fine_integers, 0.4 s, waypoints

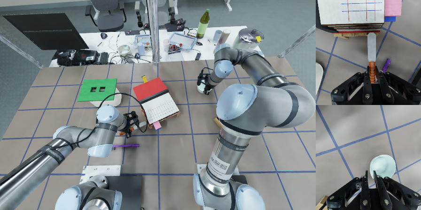R 631 -375 79, 19 -7 -98, 92 -33 20, 22. L 332 181 109, 0 0 -100, -91 -41 0, 21. Camera 181 -34 810, 42 3 -91, -2 -100 -5
63077,-37461,7855,24312,17083,1712,2152,33230,18096,10930,26391,-16980,35,2065

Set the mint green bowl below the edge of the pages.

63388,-37369,6331,24283,17060,1783,2770,33232,18089,10935,26380,-16978,32,5
